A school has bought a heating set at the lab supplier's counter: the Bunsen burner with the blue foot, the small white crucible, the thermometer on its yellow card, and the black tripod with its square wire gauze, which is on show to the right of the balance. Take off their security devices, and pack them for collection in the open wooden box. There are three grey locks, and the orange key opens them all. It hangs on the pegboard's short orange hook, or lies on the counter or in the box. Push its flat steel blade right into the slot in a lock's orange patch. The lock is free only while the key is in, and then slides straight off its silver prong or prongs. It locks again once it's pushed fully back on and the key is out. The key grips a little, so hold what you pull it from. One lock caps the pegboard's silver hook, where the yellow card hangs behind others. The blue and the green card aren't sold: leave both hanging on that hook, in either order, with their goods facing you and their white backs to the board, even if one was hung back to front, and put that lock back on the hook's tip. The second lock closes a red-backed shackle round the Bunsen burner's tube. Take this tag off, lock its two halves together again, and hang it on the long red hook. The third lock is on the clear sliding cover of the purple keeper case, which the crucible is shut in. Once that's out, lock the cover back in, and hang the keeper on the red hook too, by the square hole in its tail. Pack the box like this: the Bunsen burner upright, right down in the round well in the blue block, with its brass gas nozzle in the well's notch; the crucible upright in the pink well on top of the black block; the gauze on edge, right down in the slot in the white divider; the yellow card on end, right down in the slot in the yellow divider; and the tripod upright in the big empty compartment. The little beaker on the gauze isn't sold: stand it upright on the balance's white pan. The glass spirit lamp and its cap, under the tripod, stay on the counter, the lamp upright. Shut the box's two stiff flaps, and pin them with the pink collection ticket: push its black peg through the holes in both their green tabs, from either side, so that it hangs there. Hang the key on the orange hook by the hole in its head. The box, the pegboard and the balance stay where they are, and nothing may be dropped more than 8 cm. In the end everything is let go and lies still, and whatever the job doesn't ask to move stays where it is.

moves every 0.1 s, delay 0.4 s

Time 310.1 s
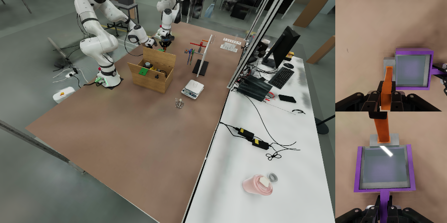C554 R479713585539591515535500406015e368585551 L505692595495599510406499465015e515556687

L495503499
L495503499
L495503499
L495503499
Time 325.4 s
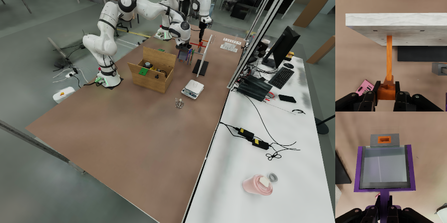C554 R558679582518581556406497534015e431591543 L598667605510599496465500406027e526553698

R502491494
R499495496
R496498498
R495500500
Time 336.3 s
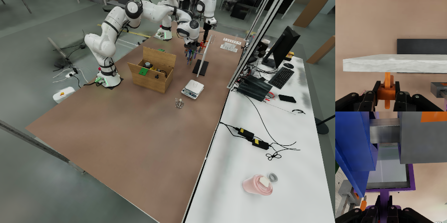C554 R577671578522578559406499535015e444598537 L609667601509599497465500406027e531557691

R503498496 L500502500500500500509
R503498496 L500502500
R503499497 L500502500
R502500498 L500502500
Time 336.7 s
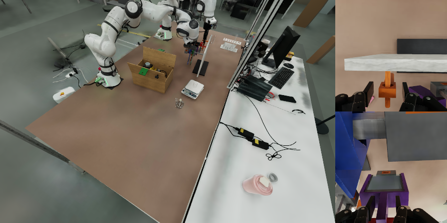C554 R576671579521578559406499535040e443598537 L609666601509599496465500406055e531557691

L500502500
L500502500
hold
hold
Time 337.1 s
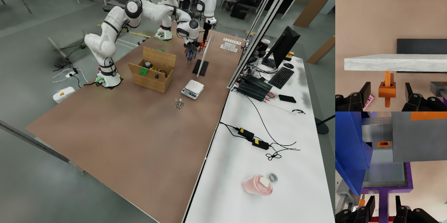C554 R576670578522577559407499536041e443598537 L608667601509599496465500406060e531557691

hold
hold
hold
hold
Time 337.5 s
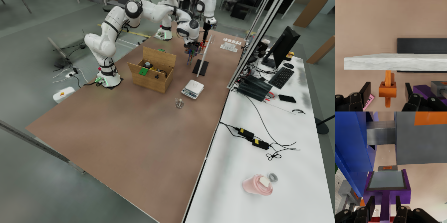C554 R577670578522577559407499536041e444598537 L608667601509600497465500406060e531557691

R498493494 L501490499
R495485487 L501480499
R491474478499500500460 L501472499
R486465471499500501460 L500466500
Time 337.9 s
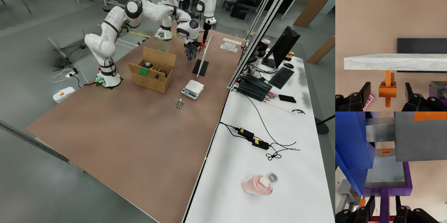C554 R577670578522577559407499536041e444598537 L608667601509600497465500406060e531557691

R472462462496500502462 L498471505500498502527
R459463455493500504472 L497479509500497503527
R445467449488500506481 L492488523497490509525
R436471446485501507490 L489493535495484515517
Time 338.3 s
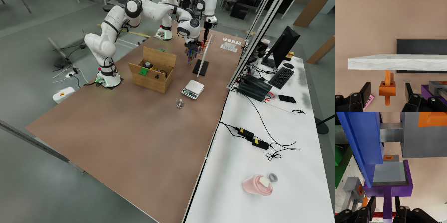C554 R577667576522578559406500535034e443596536 L609664600510599496465499406060e530556692

R428482441481501509500 L484496553492476522508
R424492438477502511500 L479496566490471526500
R423500436475503512500 L477495567491471526500
R425504436474504512500 L475494562492473525500
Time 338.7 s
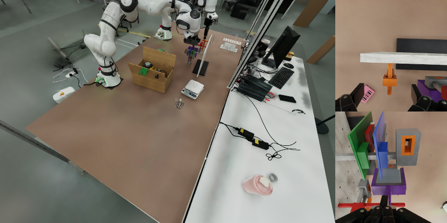C554 R570656562519584551406501534001e437587534 L607658602506600495469497405083e529555696

R433505442477504511500 L477500548494478522500
R440505448479504509500 L479508536496481520500
R451504458483504507500e471503519 L482527526498483519500
R459503464486504506500e476506519 L485543521500483520500
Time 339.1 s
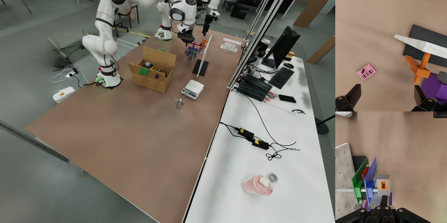C554 R551651542511595528405501533000e425578537 L604659620484598485498485401088e528552704

R471507474489503504500 L488562521501481523500
R480511481492503502500 L491576523501479526500
R486523487494503501500 L494580523501480526500
R489533490496502500500 L497577522501482524500
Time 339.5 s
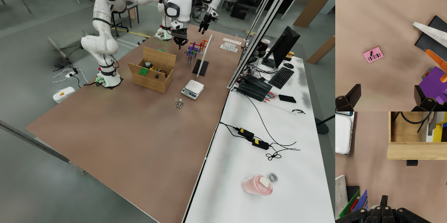C554 R536651528502600508406499533000e416576540 L599663632468592477521483404088e528552709

R492534492497502499500 L498565514500487519500
R496532495498501498500 L498553506499491514500
R494520488 L500536497499495508500
R492510480 L502524492498498504500
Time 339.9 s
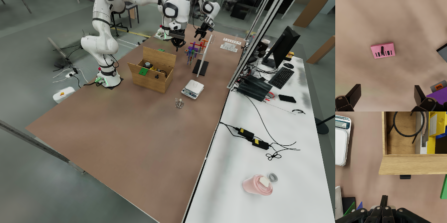C554 R531654524498600502406498535000e414577542 L594684639452582469544493411088e537556701

R489502471 L505511491
R486497465500500497500 L507504492
R483496462 L509500494
R481498462 L509499495
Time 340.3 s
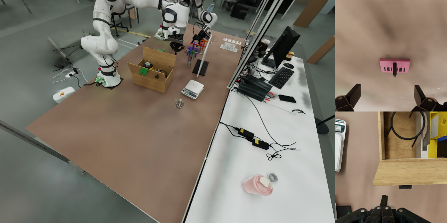C554 R529662522497600500407497536000e414579544 L590701643444575465554501416088e548563693

R480504461 L508499496
R480509461 L508499496
R480515462 L506500497
R480520464 L504500498
